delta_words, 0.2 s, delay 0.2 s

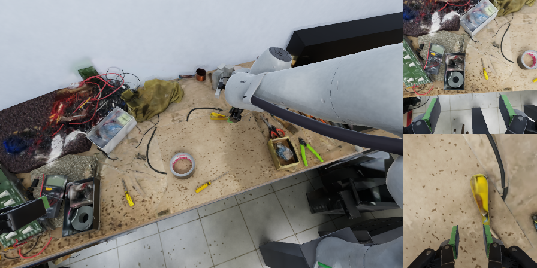R 125 701 440, -26 96 3, 24 3 97, 39. L -338 386 40, -13 88 45, 96 -1 29, 88. Camera 775, 0 89 45, 100 0 0

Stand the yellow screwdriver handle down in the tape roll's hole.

R right 30 down 5 away 25 tipaway 3 ccw 9 tipleft 10 open 1
